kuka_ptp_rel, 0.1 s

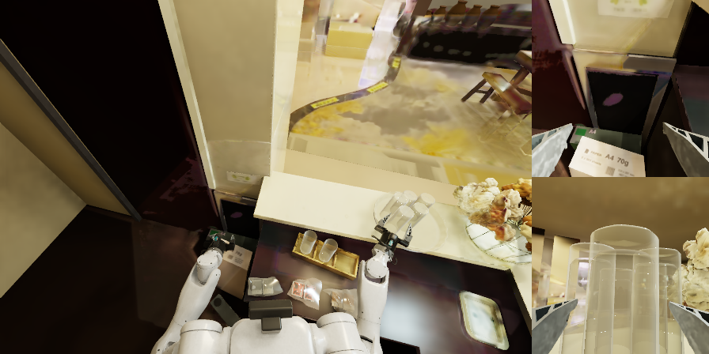R joints 79 62 -60 -102 25 -3 -20, 431 -603 345, 72 -62 31, -65 -76 0, 82. L joints 96 -56 -83 -127 -52 52 29, 464 198 166, 82 -11 -55, -13 -99 1, 83. Camera -47 29 1228, 64 -4 -76, -4 -100 2

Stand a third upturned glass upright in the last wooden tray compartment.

R: PTP_REL {A1 0.13, A2 -0.04, A3 -0.05, A4 0.01, A5 -0.02, A6 0.18, A7 -0.14}
R: GRIP(42.2)
